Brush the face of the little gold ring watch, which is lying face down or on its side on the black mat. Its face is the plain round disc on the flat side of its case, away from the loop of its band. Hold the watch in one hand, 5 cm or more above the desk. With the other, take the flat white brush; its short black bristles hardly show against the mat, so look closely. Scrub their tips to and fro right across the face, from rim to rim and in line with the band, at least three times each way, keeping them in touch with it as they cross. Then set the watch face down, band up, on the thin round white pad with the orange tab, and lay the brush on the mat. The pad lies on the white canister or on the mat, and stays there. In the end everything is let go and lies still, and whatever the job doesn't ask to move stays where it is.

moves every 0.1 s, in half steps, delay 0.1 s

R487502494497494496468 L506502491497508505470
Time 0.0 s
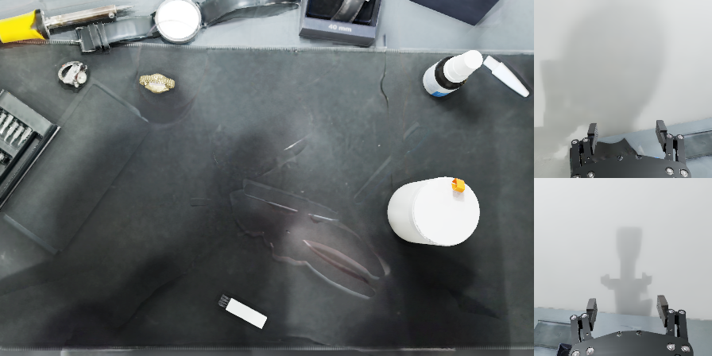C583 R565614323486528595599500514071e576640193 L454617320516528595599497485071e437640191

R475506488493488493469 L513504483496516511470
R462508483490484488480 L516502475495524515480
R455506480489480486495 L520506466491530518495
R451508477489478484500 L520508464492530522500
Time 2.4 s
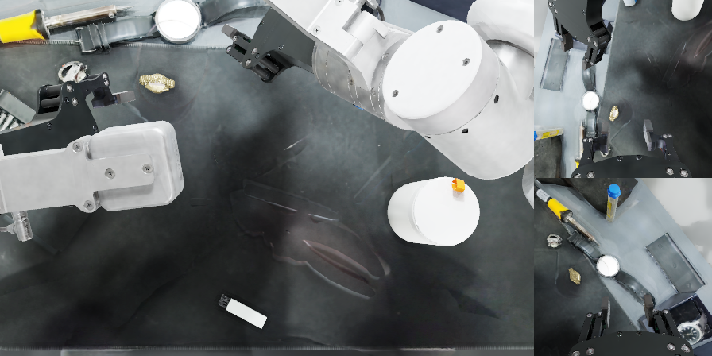C583 R510641295458581542553484583041e606601229 L487636268552581528516523404041e394602202

R467518488492486491500 L530520456494520511500
R472518491494488491500e480456534 L530520454494520511500
R469524488492486489500e477446539 L533526449494522513500
R477516496496486489500 L531524451496520511500
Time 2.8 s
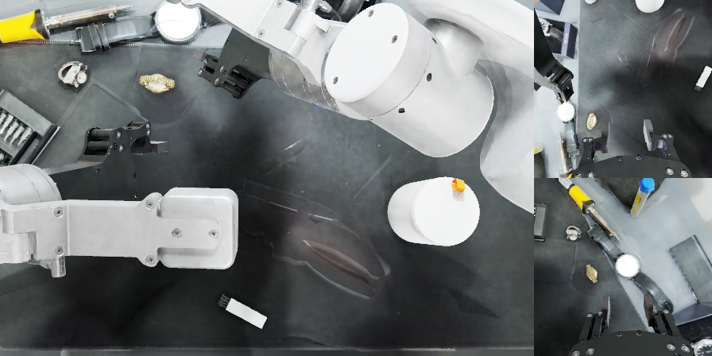C583 R504647291459585533544487589041e602596234 L492640259548586518502520402041e396601207

R475514495494486491500 L532524453496520511500e513484536
R472520491492486489500 L535530447492522514500e517480546
R474520493492486491500e465450531 L530528454494522513500
R476518492494486491500e467442529 L530530454496522511500
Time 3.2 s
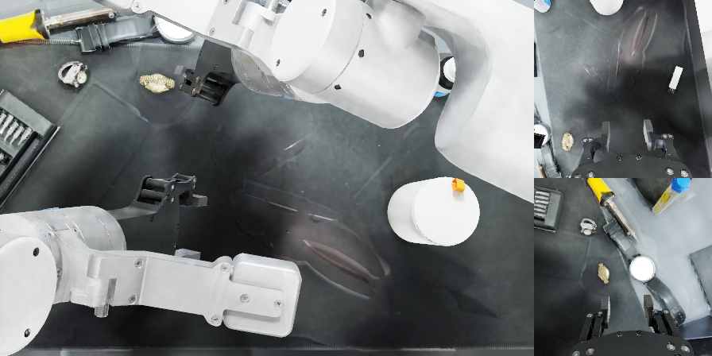C583 R497653288462590521532492594041e595588241 L499647248541591506483514402041e401600215

R484516501496486489500 L531536451494520511500
R477518496494486491500 L531536449492520512500
R481520496494486491500 L529538452494520513500e538484550
R483520495492486491500e455456519 L528540454496520513500e538480548
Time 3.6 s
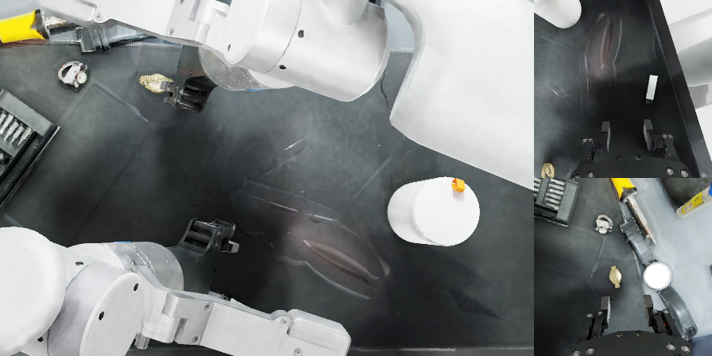C583 R494657286467594513522495597041e587580246 L506655237534594496468507405041e407600223

R485516499494490491500e456456516 L522534465498518511500
R491506506499492492500 L517526472497512507500
R490506500497492494500 L514524477497508507500
R494508501497494496500 L511522482497508505500e523490522
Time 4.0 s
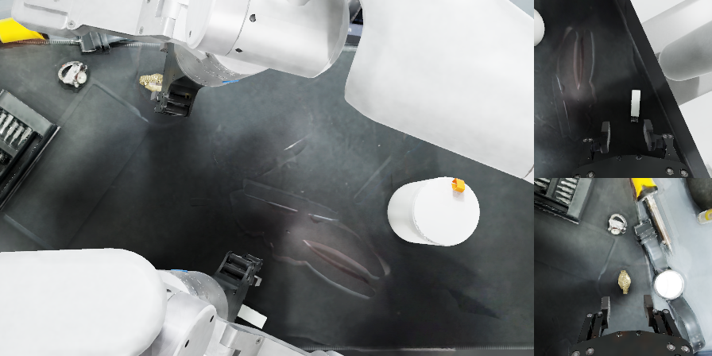C583 R492660285471596506515498599041e580574248 L510661231527596492459504409041e413598229

R494506501499496496500 L508518486497508505500e518486519
R496506503499496496500e480476504 L505516495501504504500
R496504501e480474504 L506514491498504502500
R499500506502496498500 L504512489
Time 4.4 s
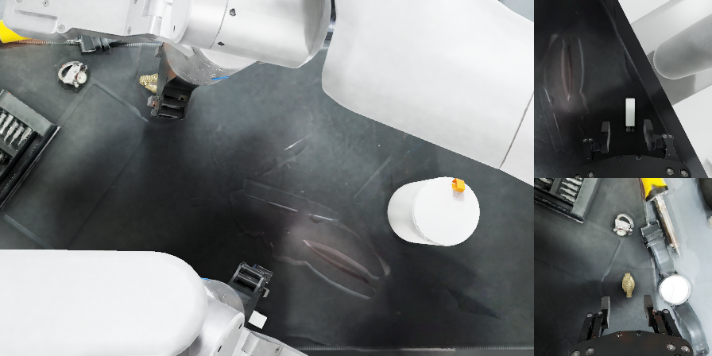C583 R491662285473596504513500599041e577572249 L511664229525596489455501410041e417597232

R498502502 L504512491498504502500
R498504500500498498500 L504512491499504504500e515490513
R498504500498498498500 L505510493e513486514
Re488488502 L502504500
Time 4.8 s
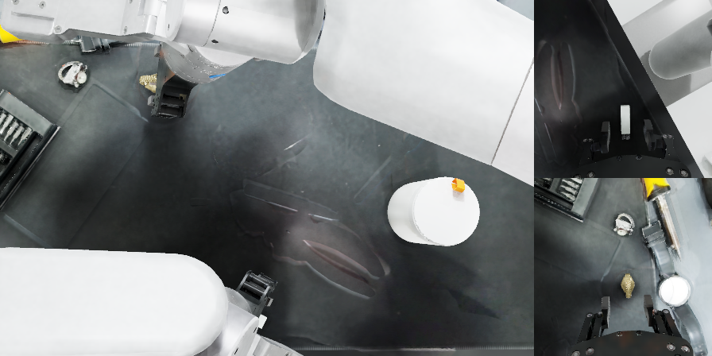C583 R491663284474596502511501599041e575570249 L512666227523597488454500411041e419597234

R499498504e492488501
R501496506
hold
hold
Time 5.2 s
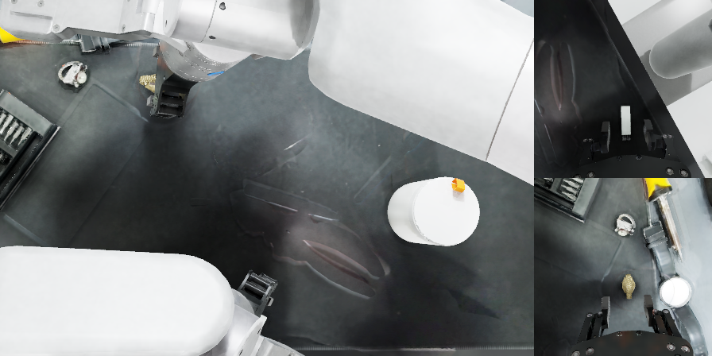C583 R491662285474597503511500599041e574569249 L512667227523597488454500411041e419597234

hold
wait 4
R498504500500500500485 L496502503500502500481
R496508503500500498485 L493506503500502500481
R498514502500498498490 L489510506500500500488
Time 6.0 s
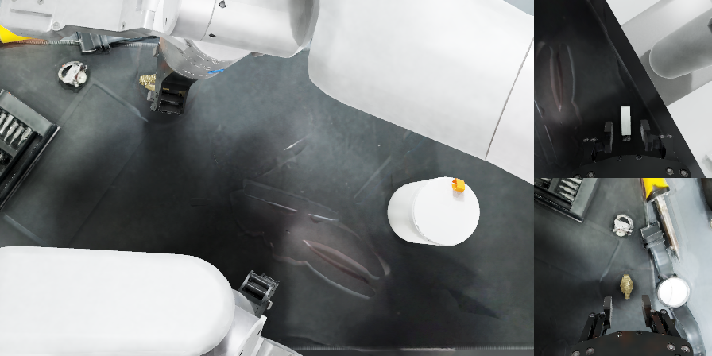C583 R490663286474597503511500599028e574569249 L512667227523597488452500412025e419596234

R498518500 L489512506
R500514498 L493510505
R497514496 L494512503500502500500
R498516498 L496516503
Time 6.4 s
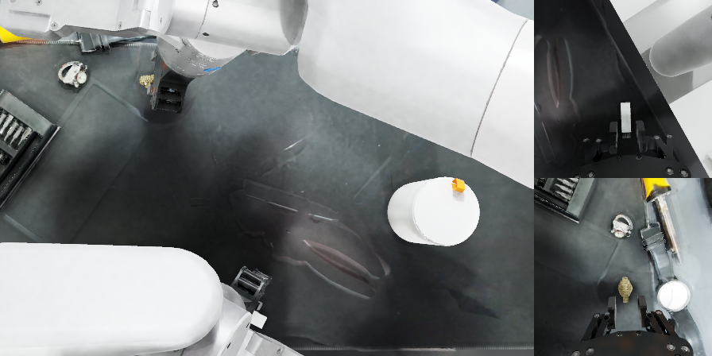C583 R490665286475597502510500600026e572570250 L511669228523597488452500412023e418596233

R500516498 L496514501
R500516498 L496512501
R500516500 L498514502
R500514498 L498514502
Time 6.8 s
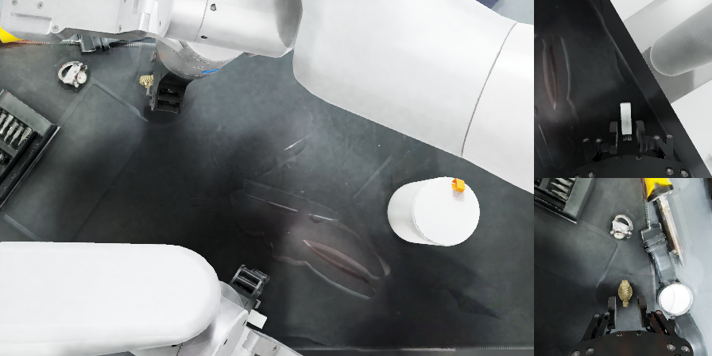C583 R490667286475597502510500600026e571571250 L510671228523597488452500412023e418597233

R500514498 L498514500
R498516498 L500514498e503498504
R498516498 L500512498e503496504
R499516496 L500510502
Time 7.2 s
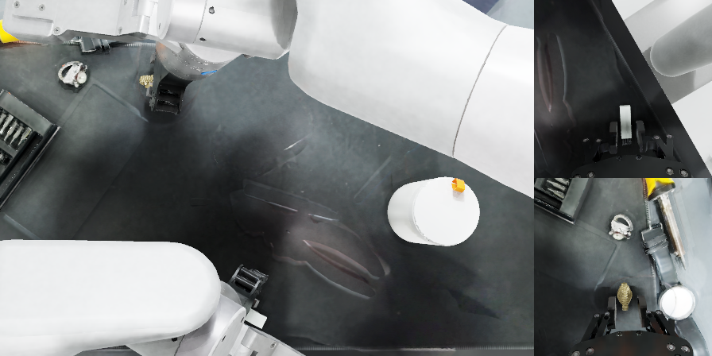C583 R489669286475597502510500600026e571573250 L510673228523597487452500412023e418597233

R500516498 L500512502
R500514498 L500510500
R500514498 L500506500
R500516498
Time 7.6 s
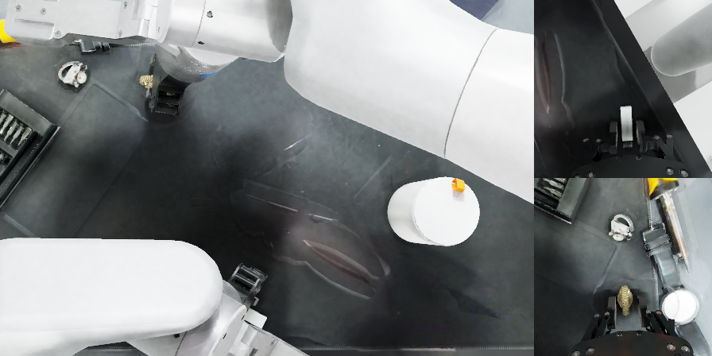C583 R489672286475597502510500600026e570574250 L510675228523597488452500412023e418598233

R500512498 L500504500
R499506496 L500506500
R500504498 L500506500
R500504498 L500506500
